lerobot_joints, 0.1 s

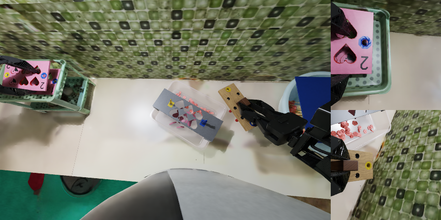R joints 56 -34 -19 -154 -28 36 10, 298 -202 162, 71 40 -58, 49 -87 0, 18. L joints 39 76 41 -74 11 -26 -84, 339 571 213, 15 -36 -92, -99 -1 -16, 68. Camera 144 44 607, 26 8 -96, 6 -100 -6
{"right_j1.pos": 56.1, "right_j2.pos": -34.0, "right_j3.pos": -18.7, "right_j4.pos": -154.5, "right_j5.pos": -27.7, "right_j6.pos": 36.1, "right_j7.pos": 9.6, "right_grip.pos": 20, "left_j1.pos": 39.5, "left_j2.pos": 76.5, "left_j3.pos": 41.3, "left_j4.pos": -74.3, "left_j5.pos": 11.3, "left_j6.pos": -26.1, "left_j7.pos": -83.7, "left_grip.pos": 74}

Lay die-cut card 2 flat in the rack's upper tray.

{"right_j1.pos": 56.1, "right_j2.pos": -34.0, "right_j3.pos": -18.7, "right_j4.pos": -154.5, "right_j5.pos": -27.7, "right_j6.pos": 36.1, "right_j7.pos": 9.6, "right_grip.pos": 0, "left_j1.pos": 39.5, "left_j2.pos": 76.7, "left_j3.pos": 40.1, "left_j4.pos": -73.8, "left_j5.pos": 11.3, "left_j6.pos": -26.6, "left_j7.pos": -82.8, "left_grip.pos": 29}
